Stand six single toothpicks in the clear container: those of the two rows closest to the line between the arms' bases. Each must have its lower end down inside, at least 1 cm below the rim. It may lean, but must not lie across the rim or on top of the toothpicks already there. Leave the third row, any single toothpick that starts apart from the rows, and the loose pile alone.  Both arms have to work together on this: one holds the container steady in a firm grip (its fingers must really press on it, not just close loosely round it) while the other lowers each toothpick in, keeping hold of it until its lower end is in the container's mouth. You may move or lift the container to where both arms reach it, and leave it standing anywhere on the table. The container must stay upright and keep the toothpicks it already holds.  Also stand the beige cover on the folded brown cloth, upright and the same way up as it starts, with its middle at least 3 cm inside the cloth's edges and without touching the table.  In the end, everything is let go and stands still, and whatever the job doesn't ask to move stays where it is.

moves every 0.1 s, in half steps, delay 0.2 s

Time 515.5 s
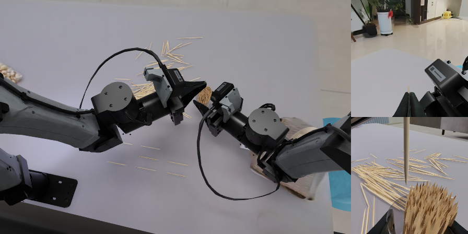C567 R505627316431514571572500569039 L506604314590505542542500409001

R504506499 L495548495491500520500
R504506499 L495536495492500515500
R504506497 L495526497496500511500
R504506499 L497516496497500507500
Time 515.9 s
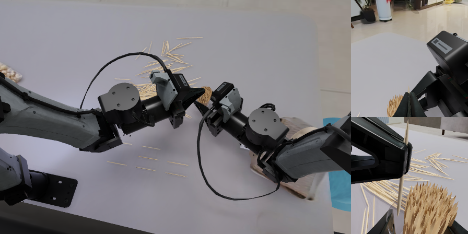C567 R505627316431514571572500569039 L506612313589518542542500409001

R504506499 L497512496
R504506499 L497510496
R504506499 L497510496
R504506499 L497510496
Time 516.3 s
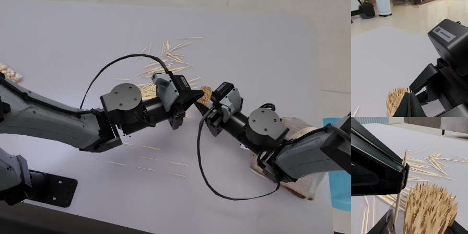C567 R505627316431514571572500569039 L505613313589520542542500409001

R504506499 L497510496
R504506499 L497510496
R504506499 L497510496
R504506499 L497510496
R504506497 L497508496
R504506497 L497506496
R504506499 L497506496
R504506499 L499504496
R504506499 L499504496
R504506497 L498504498
R504506499
R504506499 L499504496
R504506497 L499504496
R504506497 L499502496
R504506499
R504506499
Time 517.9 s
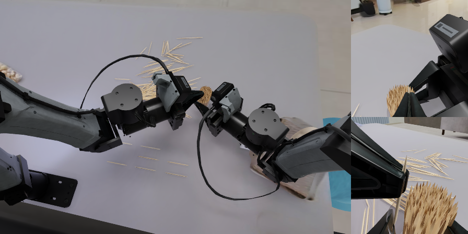C567 R505627316431514571572500569039 L505614313588521542543500410001

R504506499
R504506499
R504506499 L498502498500502502514
R504506499 L498502498500500502510
R504506499
R504506499
R504506497
